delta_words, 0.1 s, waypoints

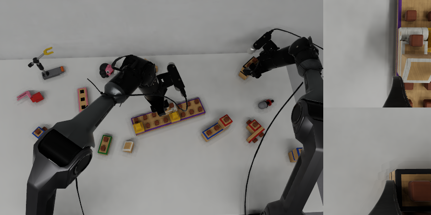R 335 799 549, -35 87 36, 71 0 70, 63. L 0 746 375, 24 97 8, 31 0 -95, 50. Camera 853, 0 90 43, 100 -1 0

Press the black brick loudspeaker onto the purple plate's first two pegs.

R left 2 up 34 near 4 tipaway 0 close 12 L left 22 up 8 away 10 tipaway 3 ccw 6 open 8
